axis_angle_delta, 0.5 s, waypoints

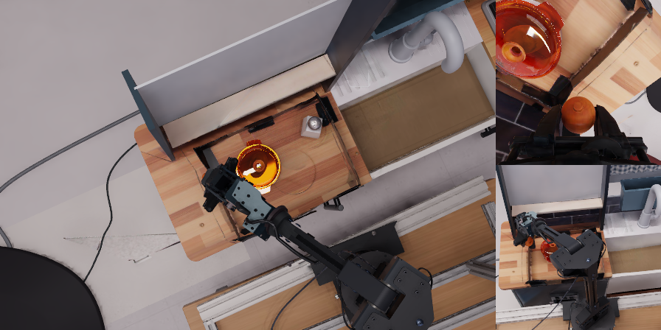R 274 191 103, 24 19 -95, -65 76 -1, 31. Camera 222 154 1029, 6 -3 -100, -37 -93 0

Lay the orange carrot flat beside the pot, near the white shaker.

position: -1.3 -13.8 -0.4; rotation: -0.01 0.10 -0.99 10.3; gripper: 2.1
